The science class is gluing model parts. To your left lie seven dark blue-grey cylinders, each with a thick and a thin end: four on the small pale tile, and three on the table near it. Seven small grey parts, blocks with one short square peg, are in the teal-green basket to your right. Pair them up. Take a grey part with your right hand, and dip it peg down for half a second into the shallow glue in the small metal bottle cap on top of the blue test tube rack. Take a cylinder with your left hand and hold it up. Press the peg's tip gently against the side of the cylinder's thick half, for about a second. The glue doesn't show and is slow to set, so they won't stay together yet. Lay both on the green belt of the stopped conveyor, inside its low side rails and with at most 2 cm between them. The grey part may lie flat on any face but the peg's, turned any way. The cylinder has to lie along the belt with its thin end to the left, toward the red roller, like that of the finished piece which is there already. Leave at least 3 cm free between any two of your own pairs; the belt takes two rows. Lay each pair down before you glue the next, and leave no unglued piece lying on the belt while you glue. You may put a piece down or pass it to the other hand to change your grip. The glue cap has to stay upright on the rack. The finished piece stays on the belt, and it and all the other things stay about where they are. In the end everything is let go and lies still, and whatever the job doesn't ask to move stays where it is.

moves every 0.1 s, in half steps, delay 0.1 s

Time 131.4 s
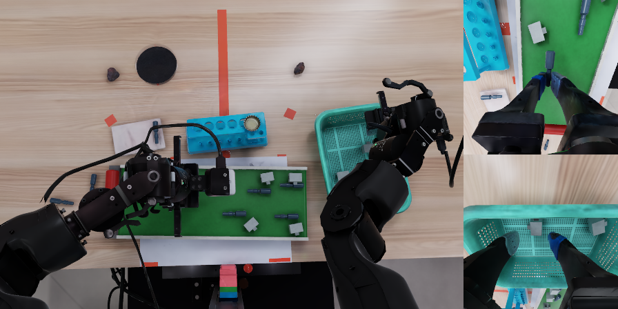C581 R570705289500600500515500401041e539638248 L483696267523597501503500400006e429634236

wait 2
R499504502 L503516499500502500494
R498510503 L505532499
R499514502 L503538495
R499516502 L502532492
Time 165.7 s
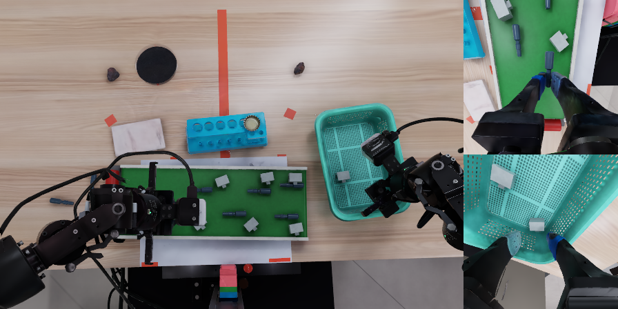C581 R573702267499600501582500557037e587622223 L474696255532595499498500400007e418628226

R503516499
R503512499
R503506499
hold
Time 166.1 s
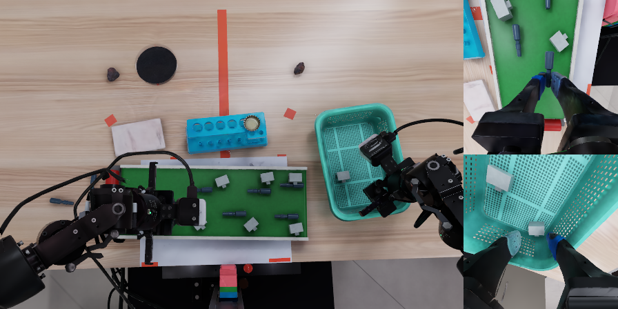C581 R573704267499600501582500557037e586624223 L474696255532595499498500400007e418628226

hold
hold
R503508499499502497500 L503508502
R504514500 L506514501
R503518499 L504518500
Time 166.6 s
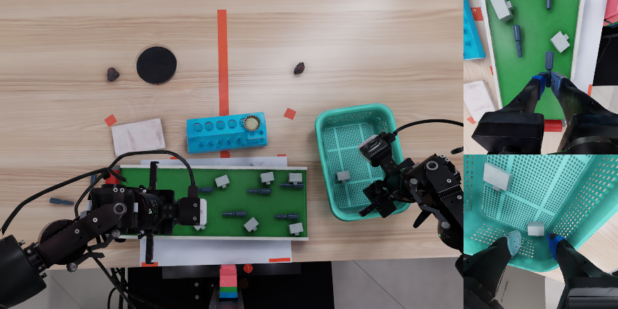C581 R573705267500600500582500557037e585624223 L475697256532595499498500400007e418629226

R504518500 L501520498499498502494
R501516498 L499524497
R501516498 L500528496
R503514499498500499495 L498526496
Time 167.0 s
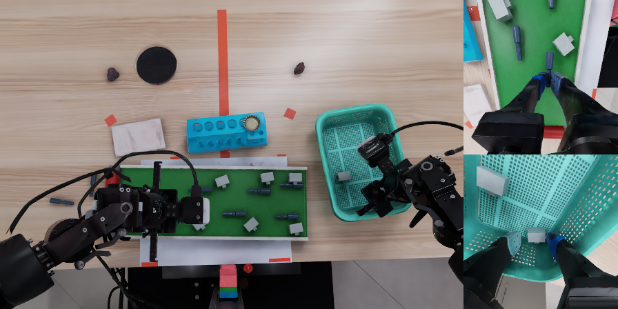C581 R574709267500600501583500556037e584626224 L476700256532595500498501400007e420631226

R503512499498500499495 L498522496
R503508499500500500492 L498518496
R501506503500500500495 L500516496
R502504501500500500482 L498514496
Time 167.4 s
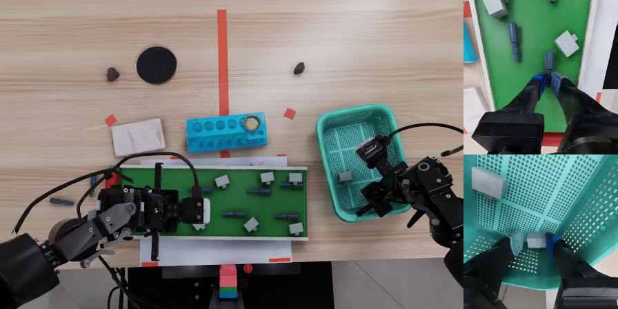C581 R574711267500600500583500556030e583627225 L476704256532595500498500400007e421632227

R499502502500500500484 L498510496
R502500501500500500490 L498506496
R502500501501500498490 L500506496
R502484501501500498490 L500504496499500502514
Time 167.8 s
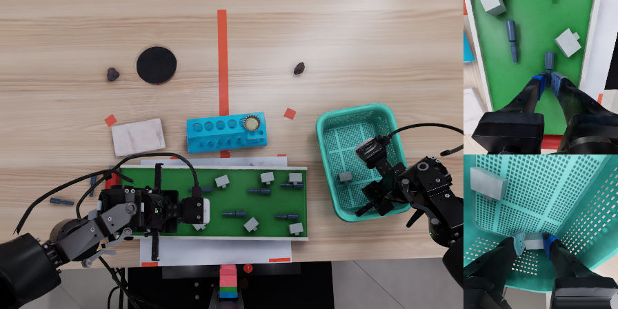C581 R574711267500600500582500557023e583627225 L475705256532595500498500400007e422632227

R502466501 L499502497499500502512
R490448508510502506490 L499500497500500500509
R475438518522504510490
R461448519524502514490 L499484497
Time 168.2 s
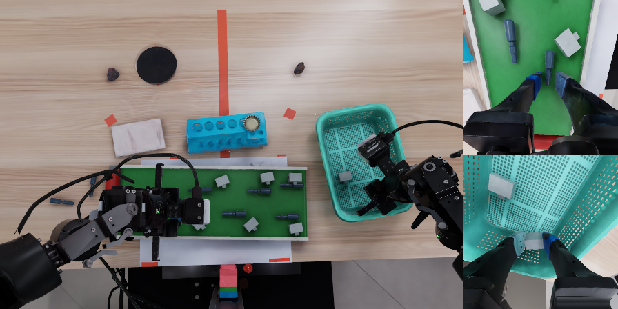C581 R572705268497600505583500556023e586624223 L475705256531595500498500400018e421632227

R457462519524500514490 L501468498
R459472518524502514490 L499444502
R462476517524502514490 L497428510
R459478518522502513490 L493426512
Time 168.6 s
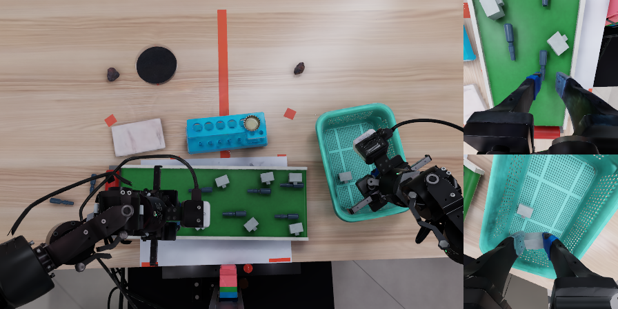C581 R563697273487597522583498555023e589620219 L475698254531595498499499400018e419630226

R459480518522504513490 L489432510
R458480520524504514490 L487450511507486500500
R461482519525502512490 L488464512514470499500
R458482520525502512490 L489470507513464498500
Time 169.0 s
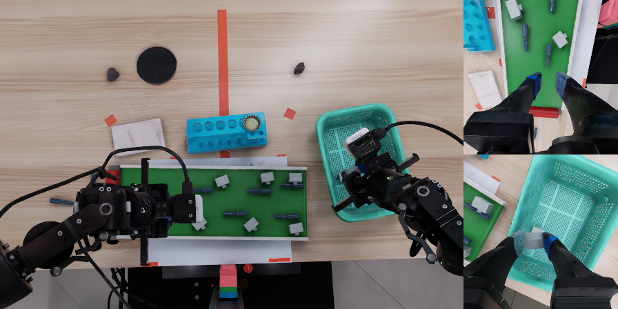C581 R555693277478590538585498553023e589619217 L473687257531595504506503400018e415624225

R458484520522502513490 L488474500511466497500
R454486519524502514490 L487474506512464495500
R453486521524502514490e487526487 L486476504513464494500
R454486519523502516490 L484478504511464493506
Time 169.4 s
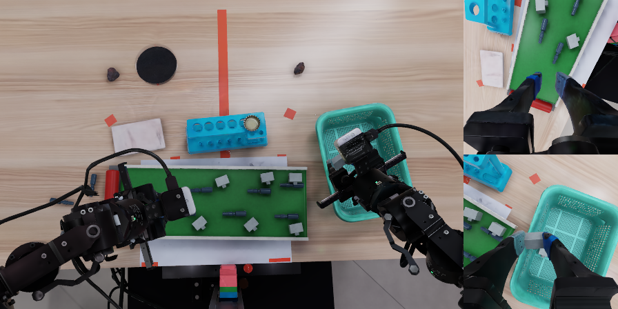C581 R547690281471579554586496551023e588622216 L470682258530593520532511406018e412621220

R456486520523504516490 L482480503510464492506
R475492511514504508490 L487488502508480495500
R478494510512502507490 L490490501505482496500
R476494514515502506490 L488490505504478493500
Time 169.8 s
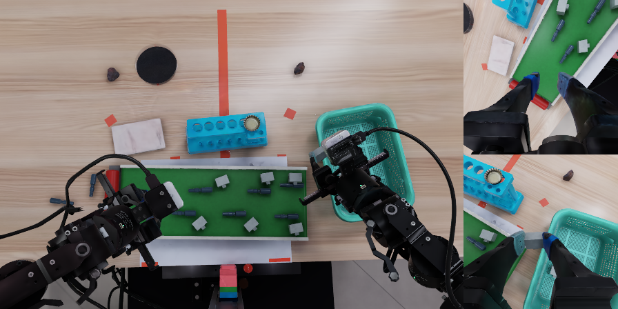C581 R539688285466569564587497550023e585626215 L467679259528590532551515415023e409617216

R472496512514502508490 L485490505506478494500
R487498506507502504490 L490494501504488498500
R491500504505502503490 L494494499502490497506
R490498506507502504490 L494494503503488495506
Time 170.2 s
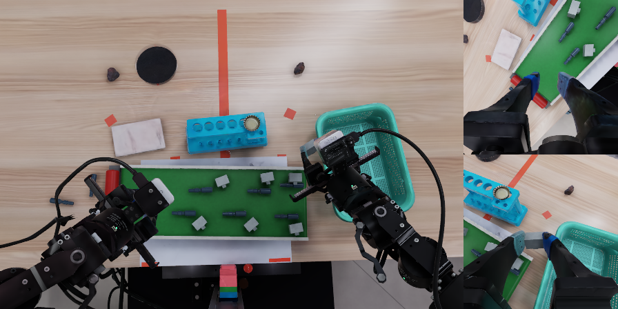C581 R535686287463561570587497549023e584629214 L465678260527588538561515422024e408615214

R486500504507502504490 L492496502503488495500
R490500506507502504490 L492496502503488495500
R488500505507502504490 L490496501502488497500
R488500505507502504490 L492494502502488497500
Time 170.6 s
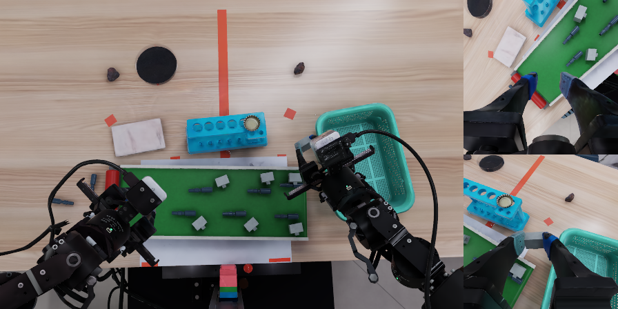C581 R532686289462556573588497548023e582631214 L464677261526587542568515428029e408613213

R492502502 L495496501502492497500
hold
hold
hold
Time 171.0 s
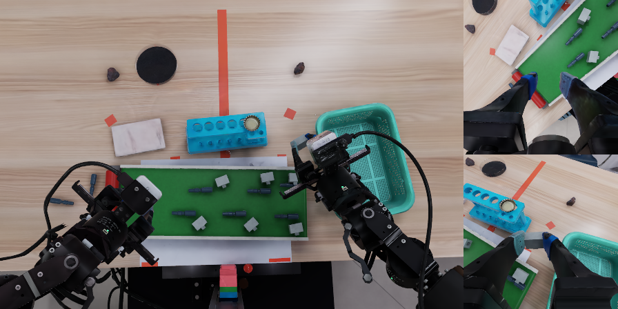C581 R531686289461554575588498548023e581632214 L463677261526586544571515431029e408612212

hold
hold
R482496508510500506490 L491496504501486494500
R465492516521502512490 L482496508504470489500
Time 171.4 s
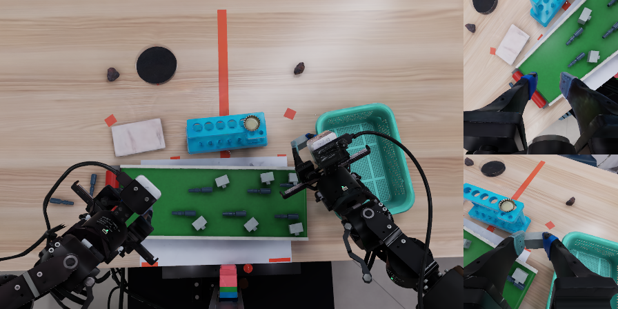C581 R531685290461552576588497547023e580633214 L462677261526585545572514432029e407612212

R454494519522502513490 L473498507505464487506
R457496519522502513490 L474500505504466486506
R457494521524502514490 L470502508502466485506
R458494524524504514490 L472504509500466484500
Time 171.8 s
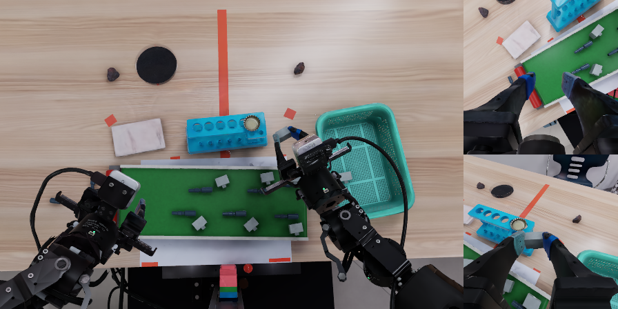C581 R522684293458535583589498546023e574639215 L458676263523581554588506452035e407609210

R458494524522504513490 L467510509499464486500
R458496524522504513490 L469510510499466486500
R460500525525502512490 L470512508496466486505
R460504525525502512490 L469512510495466485505
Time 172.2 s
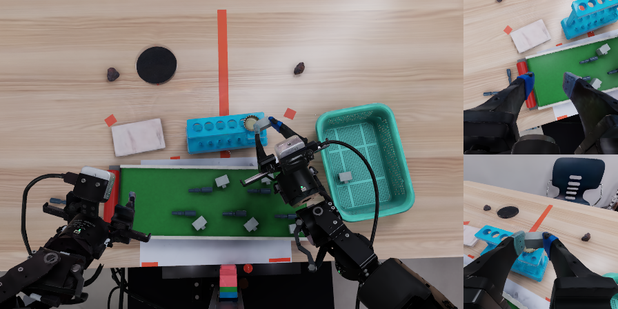C581 R513682297457516589590499543023e565645217 L453677265519579558597494475038e406607209

R477506515512502507490 L472512509495466485506
R494504506 L472512509495466485500
L472516509491466483500
R502500504 L472516509490466485500e514544453
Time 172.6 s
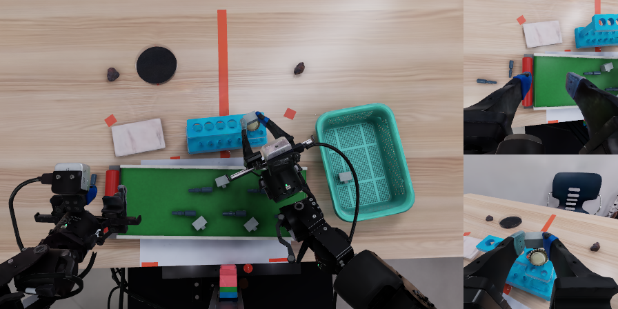C581 R508683299458507590591500542023e558648219 L448679267514580559598483500045e407608208

R502500504 L475520504487464483505
L473524498486464485505
L476524502486464485506
L476522505486464485500
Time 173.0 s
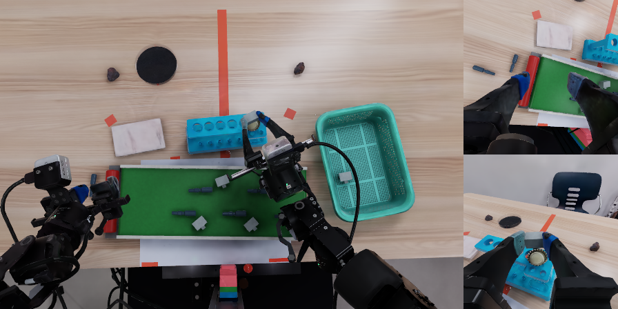C581 R509683300458507590591500542023e558648219 L444682268510583555593473524050e410617201

L476522505484466484511
L476522505483466485509
L479520508484464488505
L481518512486464489500
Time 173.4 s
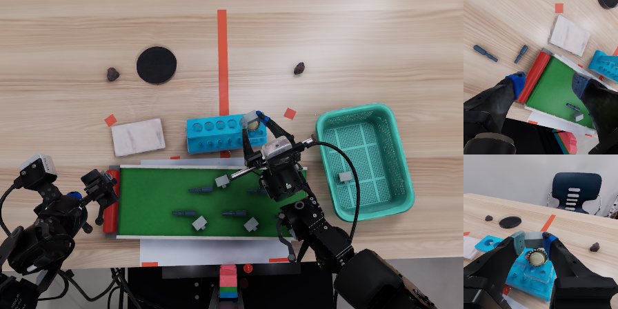C581 R509683300458507590591500542023e558648219 L439687268506588546581469549061e416627197

L482520510484466488500
L482522508480464491500e651626500
L486522508477460491500e663622522
L495526504476454486500
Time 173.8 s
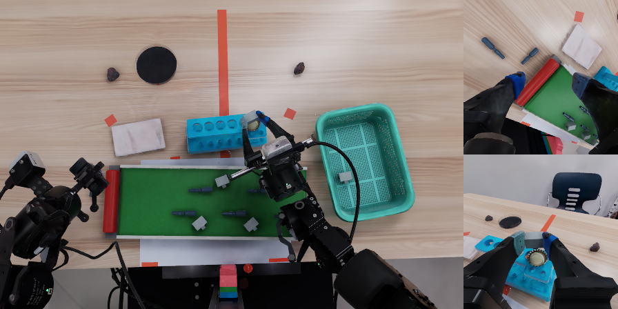C581 R509683300458507590591500542023e558648219 L435690269502593538569471567061e429640197

L497528505477456484500
L495526509481464489500
L497524510483466490500
L499526506480466491500
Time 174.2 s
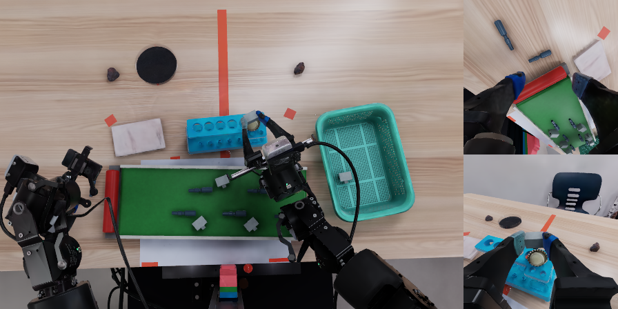C581 R509683300458507590591500542023e558648219 L432696269499597523545480587061e450651207

L500526507479466492500
L505528508482468492500
L509526508482470492500
L508522507482472494500e549480571
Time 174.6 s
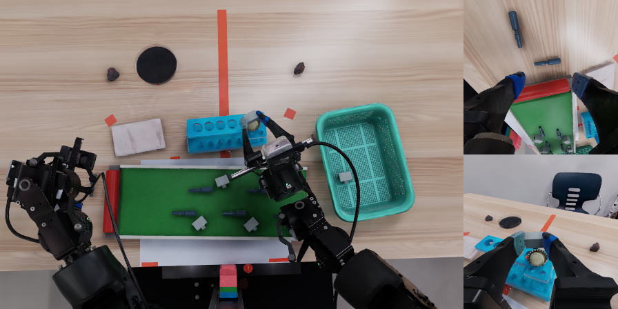C581 R509683300458507590591500542023e558648219 L430701269498600508522493597061e460651219

L511516509489480496500
L513514510496492495500
L506514506
L504516505e517490522
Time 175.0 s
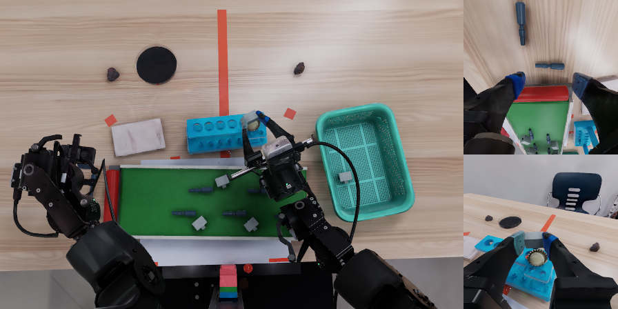C581 R509683300458507590591500542023e558648219 L430705269499600500510500599061e466649228

L506516506e521488524
L512510507
L509504505
L504500505
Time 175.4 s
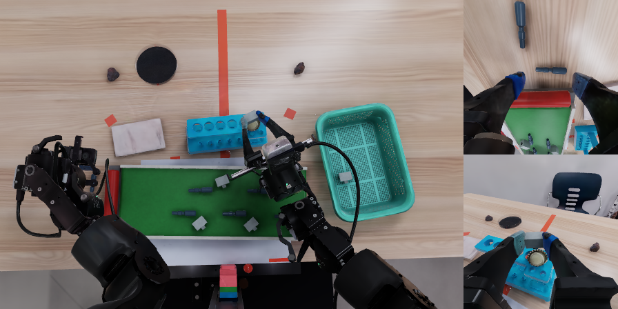C581 R509683300458507590591500542023e558648219 L430707269499600500509501600061e468648231

L506500506
L506500506
L506500506
L504500505
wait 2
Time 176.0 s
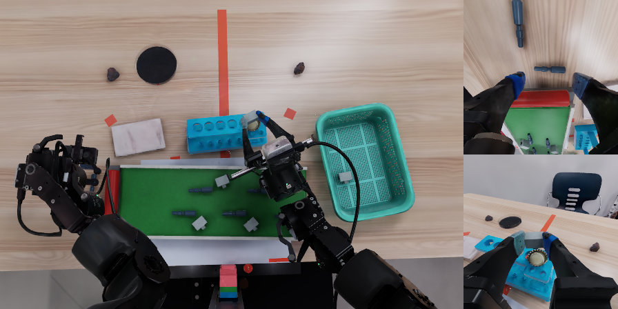C581 R509683300458507590591500542023e558648219 L431707270499600500510500600061e468648231

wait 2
L502508504
L504516505
L505520503
L500520500
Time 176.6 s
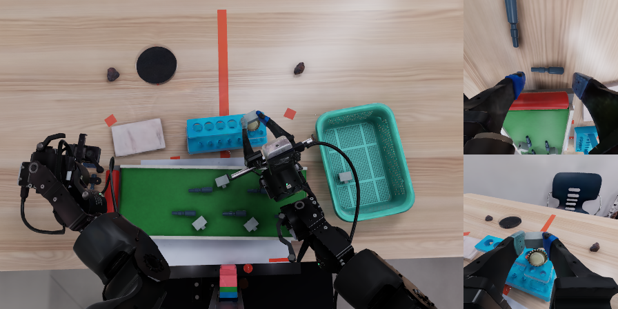C581 R509683300458507590591500542023e558648219 L432709270499600500511500599061e468647232

L498518499
L496514500e504494514
L497512501500500500491e505492515
L502510501500498500491
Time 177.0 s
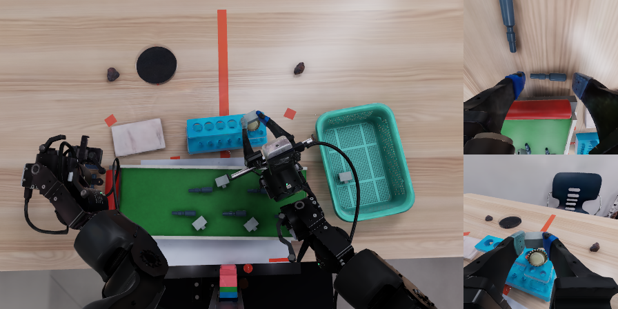C581 R509683300458507590591500542023e558648219 L431713270499600500510500599060e467647233

L504508500500500500476
L504506498501500498481
L505506499500500496489
L506504497500500496491
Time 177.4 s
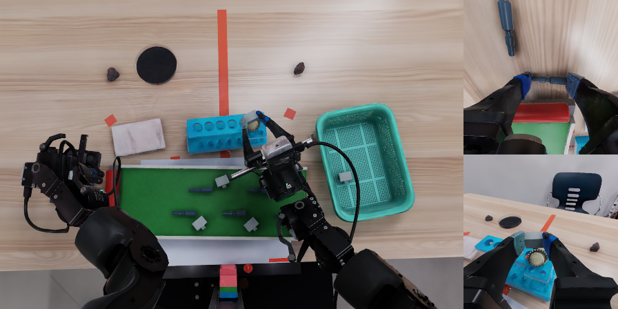C581 R509683300458507590591500542023e558648219 L430713271498600500510500600044e468646234

R503512499 L506488497499500497491
R507524500 L506472497499500497491
R504530500 L487452502510506503490
R502524501 L472446504519508507490e508508479
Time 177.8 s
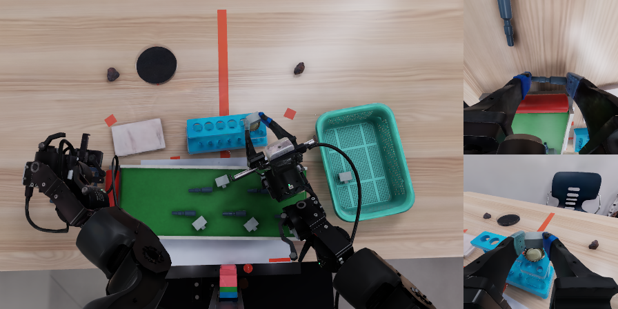C581 R510686300458507590591499542023e557648220 L432710271501600502511498599044e469646233

R499516502 L474458501517508507490
R498510499 L490466501518508506490
R497506498 L503470506519510504490
R498506496 L502474501516510505490
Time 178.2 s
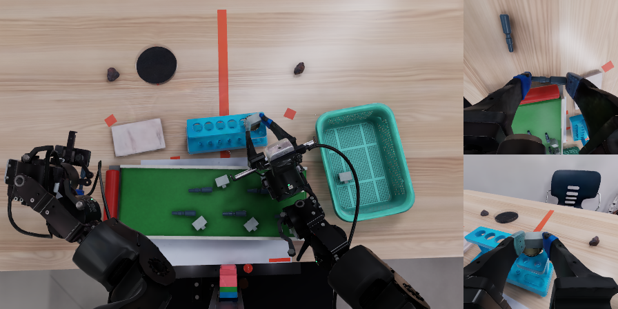C581 R510689300458507591591499542023e555649221 L429701273498599515517486598044e470648229

R498506496 L503476502514508504490
R498504496 L503486499508504502490
R499504497 L503490499508504502490
R499504497 L506488501512506503490
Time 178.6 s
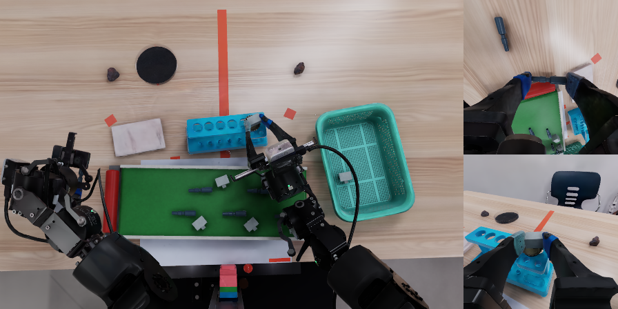C581 R510689300458506591591499542023e554649221 L430698274498597524521477595044e470650224

R498504496 L506486501513508505490
R499504497 L504486500513508505490
L506486501514508504490
L504494498508506502490
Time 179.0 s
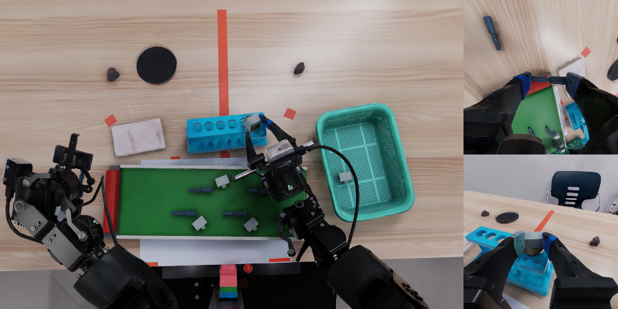C581 R510689300458506591591499542023e554649221 L431695275497594533526468591044e470651220

L500498496
hold
hold
hold
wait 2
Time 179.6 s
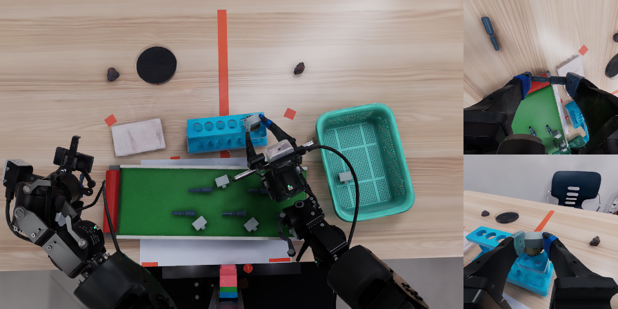C581 R510689300458506591591500542023e554649221 L432694275497594535528467590044e470651218

hold
hold
R500494500 L521490503511506502490
R500486500 L541480505523510504490
R498472499 L551480500526514506490
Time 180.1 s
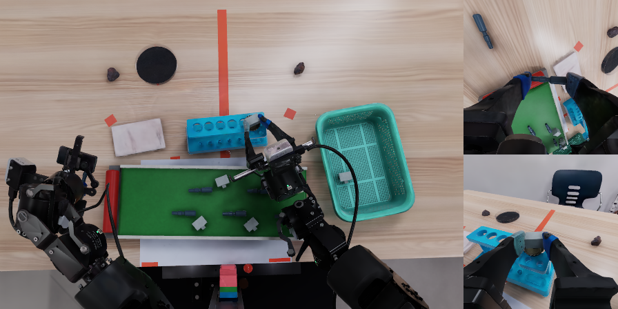C581 R510689300457507590590500543023e555648221 L435693276498591541531461587044e470651214

R500458500 L550482497528516507490
R496454500491498504490 L551482500529516506490
R493456500478496506490 L554484499529516506490
R489456503475496506490 L556484500531516507490
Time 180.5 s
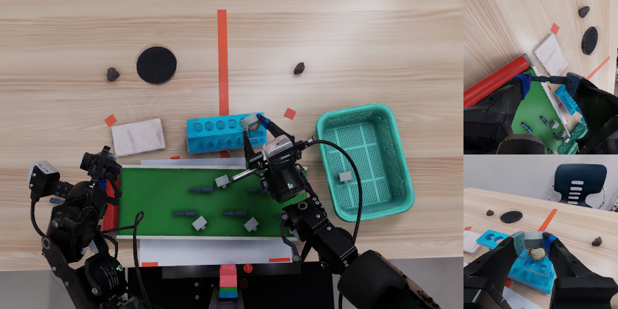C581 R509685299456515588590503544023e560647219 L445688277500580560541445573044e470650199

R485458503473498507490 L556486500529516506490
R483460502471498506490 L556486500529516506490
R484458504473496507490 L555484502529516506490
R484458507473496507490 L556486503530516504490
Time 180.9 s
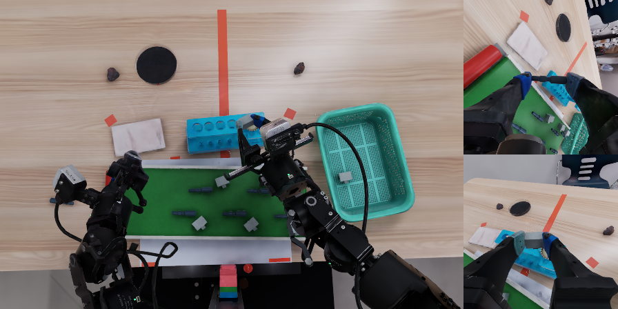C581 R506681297453535581588517544023e565645219 L456684278505564577551432553044e470647189

R483460506471498506490 L555486505530516504490e481488470
R480460507471498506490 L557492501527516505490e473492475
R480460507473498507490 L556494500529518506490
R480462507473498507490 L557492501529518506490
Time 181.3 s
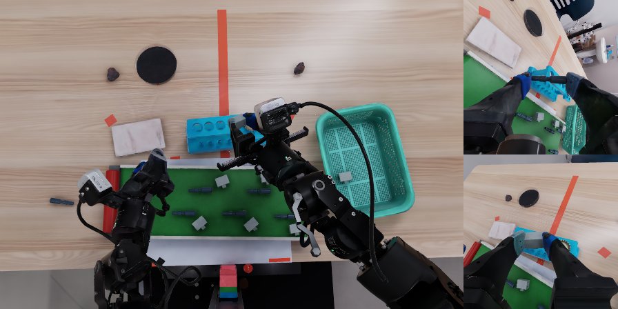C581 R502676296450553568586530541023e566643224 L468680280513544589558424529044e467645183

R479464504471498506490 L556492503527516505490
R475464504471498506490e479500532 L556492503527516505490e464506506
R475466504473498507490e476500532 L555492505529516506490e455512513
R485474505487500506490 L535498504518512506490
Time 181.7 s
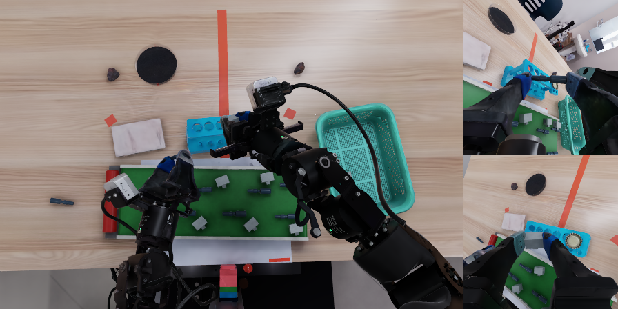C581 R498673295447567552585541535023e564642230 L479677281522524595562422506044e464645183

R490480506488500505490 L530496508514510504490
R488484500482500503490 L531490511519508504490e472512523
R486478504484500504490 L533490510519510504490e466512526
R491482507492502505490 L520498505511508504490
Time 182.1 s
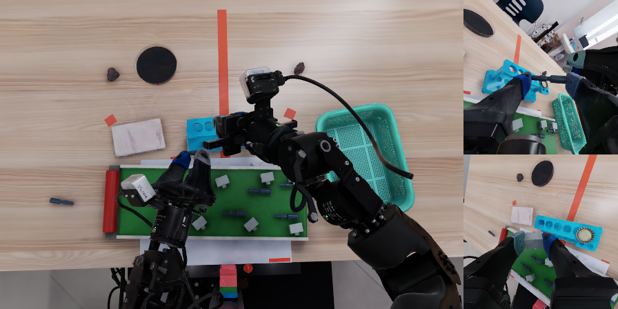C581 R496670294444572541583547530023e561642234 L486674282528512595564423491044e460647185

R494488503494502503490 L514498508510506503490
R494492499491500504490 L513496510510506503490
R493490500492500502490 L513494513510504503490e480508523
R496490502494502503490e485506503 L513496510510504503490e476508525
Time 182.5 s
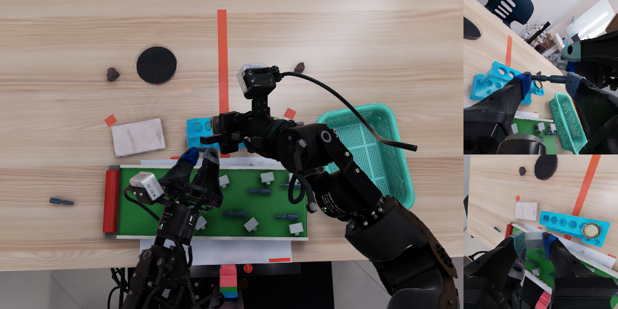C581 R495669293443575534582550527023e560641236 L489673283532506595564425483044e457648188

R495490501494502503490e486506501 L513498510510506503490
R496492500494502503490 L510498511508504502490
R496496500494500503490 L508496510508504502490
R495494504 L506498506505502503490
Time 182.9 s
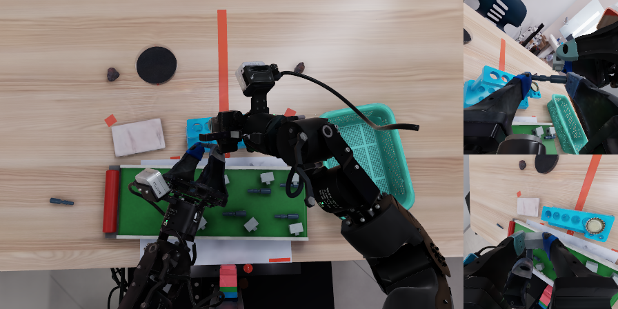C581 R494669292443577529582552524023e558642237 L492672284534501594564427477044e455649192

R497492505 L502500504
R499492506 Le490502508
R499492506 Le490502508
R499492506 L498502503
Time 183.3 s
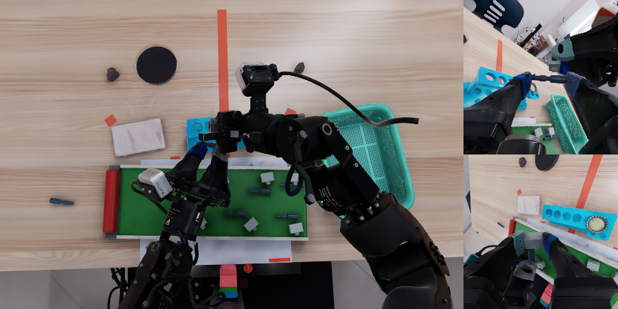C581 R494669291442577528582553523023e558642237 L493672284535499594564427475044e454649193

R499492506 L497502505
R498494503 L498502503
R499496502
hold
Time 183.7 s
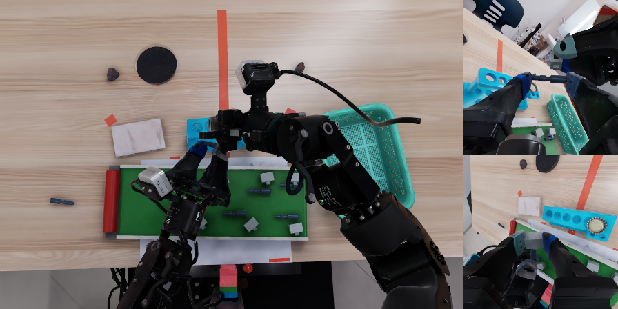C581 R494669292442576528582553524023e558642237 L493672285535499594565428475044e454649193

hold
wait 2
R499502495
R498502492
R500504488
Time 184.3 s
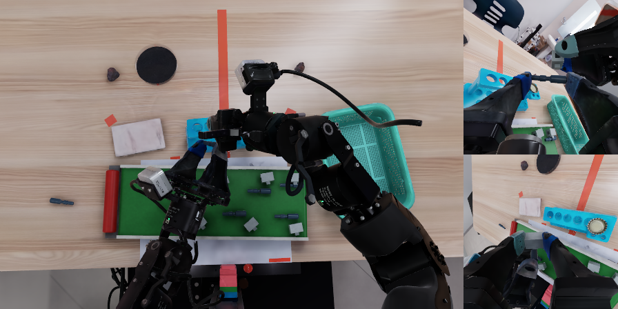C581 R494668292442576529581553524023e558642237 L492672285535499594565428475044e454649193

R500506488
R502508489
R503508490
R503508490
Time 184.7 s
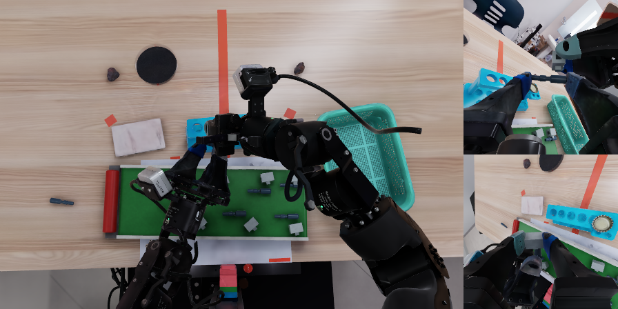C581 R493668290441575529581554524023e558642236 L492672285535499594565428475044e454649193

R503508490e493510484
R504506493e494510487
R501504494
R499502497
